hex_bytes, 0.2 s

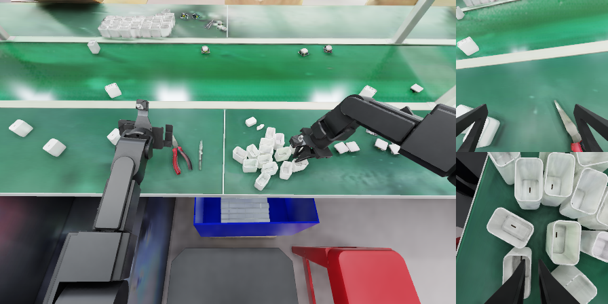R 227 578 306, -41 90 -13, -30 0 95, 14. L -239 520 389, -8 55 83, 99 16 -1, 99. Base. Camera 621, 0 87 49, 100 0 0

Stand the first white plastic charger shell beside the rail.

7F77EF80C8148017F2FFF80080080080080080001C800800800
